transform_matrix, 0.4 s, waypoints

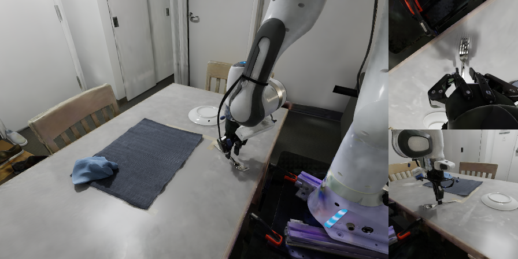R 341 -102 29, 0 -1 -100, 52 86 -1, 38. Camera 161 515 569, 40 -72 -56, -87 -49 0
matrix: -0.856 0.518 0.000 0.341 0.518 0.856 -0.006 -0.102 -0.003 -0.006 -1.000 0.029; gripper: 0.038

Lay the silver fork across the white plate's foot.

matrix: -0.870 0.494 -0.001 0.344 0.494 0.870 -0.008 -0.103 -0.004 -0.007 -1.000 0.019
